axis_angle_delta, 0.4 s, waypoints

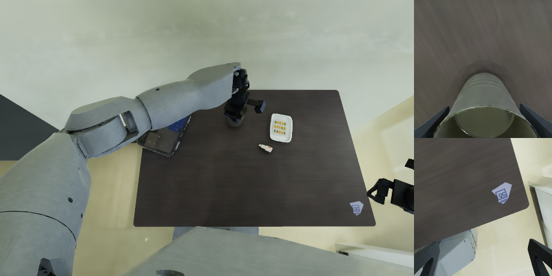R 279 -448 205, 9 -2 -100, -25 -97 0, 89. L 572 -7 81, -8 -19 -98, -96 29 2, 69. Base. Head 8 69. Camera 153 67 826, 37 5 -93, 13 -99 0

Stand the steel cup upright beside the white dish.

right position: 0.0 0.0 0.0; rotation: -0.77 -0.57 0.30 0.1
left position: 0.7 -0.7 -0.6; rotation: -0.39 -0.85 -0.34 0.8; gripper: 6.4
base: 0.0 0.0 0.0
